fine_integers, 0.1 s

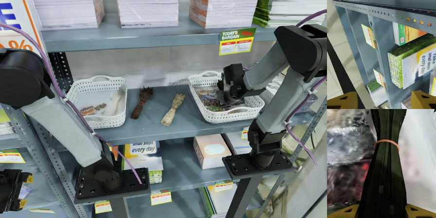R 319 -259 46, 71 -23 -67, -20 -97 13, 29. L 22 483 5, 49 -11 -86, 85 -17 50, 39. Camera -348 139 521, 80 -13 -59, -16 -99 0
31869,-25879,4579,26929,-1993,11685,2930,2186,48257,516,20831,17033,4519,3915

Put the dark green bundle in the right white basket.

32274,-25230,4057,27219,-1788,12176,1920,2195,48248,499,20832,17023,4518,4028
